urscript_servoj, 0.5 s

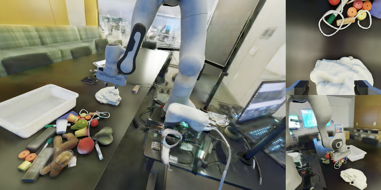R joints -12 18 9 -146 -24 168 -31, 459 3 176, 8 -4 -100, 99 11 8, 59. Camera 99 640 587, 16 -83 -54, -95 -28 14
servoj([-0.2023, 0.3205, 0.1495, -2.5495, -0.4238, 2.9333, -0.5437])
rq_move(63)

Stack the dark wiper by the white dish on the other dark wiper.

servoj([0.0173, 0.4104, 0.1184, -2.4008, -0.4867, 2.8544, -0.3196])
rq_move(62)
